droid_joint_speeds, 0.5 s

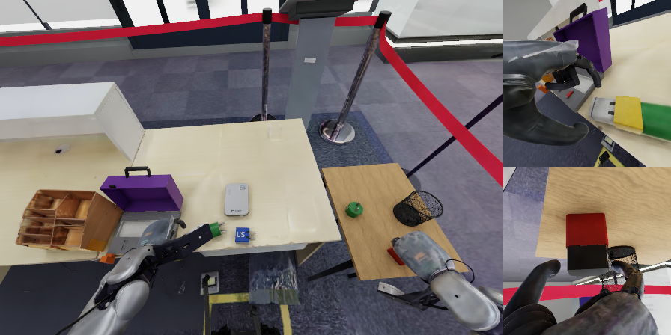R joints -20 -67 68 -97 72 13 25, 321 -465 68, 36 -69 -63, 90 43 5, 64, tips 72 71 134, 63 153 132, 38 110 68, 21 117 74, -1 120 70. L joints -8 5 -24 -89 -53 -20 30, 385 187 61, 8 -24 -97, -94 -33 0, 66, tips 54 -71 138, 46 -161 139, 17 -116 74, -1 -125 83, -22 -128 77. Camera 227 -33 638, 58 1 -82, -3 -100 -3

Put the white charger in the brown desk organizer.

[0.00, 0.00, 0.00, 0.00, 0.00, 0.00, 0.00, 0.35, 0.000, 0.000, 0.000, 0.000, 0.000, 0.000, 0.000, 0.000, 0.000, 0.000, 0.000, 0.000, 0.000, 0.000, 0.000, 0.01, -0.14, 0.13, 0.21, -0.22, 0.08, -0.20, 0.32, 0.000, 0.000, 0.000, 0.000, 0.000, 0.000, 0.000, 0.000, 0.000, 0.000, 0.000, 0.000, 0.000, 0.000, 0.000]
